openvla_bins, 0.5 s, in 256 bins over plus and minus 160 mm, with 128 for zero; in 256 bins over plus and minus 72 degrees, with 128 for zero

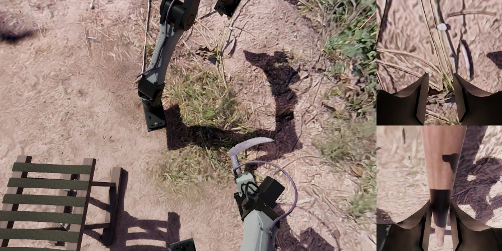R 226 319 728, 16 28 95, 96 -28 -8, 26. L 179 -520 948, 33 -17 93, 81 56 -19, 38. Camera 881, 0 -32 -95

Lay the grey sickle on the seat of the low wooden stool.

128 126 123 128 128 128 0 128 128 128 128 128 128 112
